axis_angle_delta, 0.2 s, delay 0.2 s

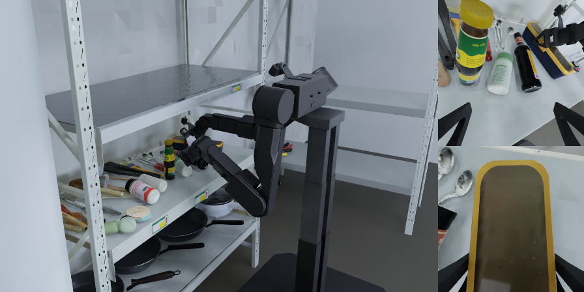R 666 -115 49, 55 16 -82, 27 -96 -1, 70. L 408 167 144, 73 -48 -49, -27 -86 43, 99. Camera -669 1454 787, 55 -76 -34, -81 -59 0

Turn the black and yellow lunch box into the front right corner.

right position: -0.2 0.2 1.2; rotation: -0.53 0.04 0.85 0.7; gripper: 5.0
left position: -0.9 -2.8 1.5; rotation: -0.67 0.39 -0.63 13.7
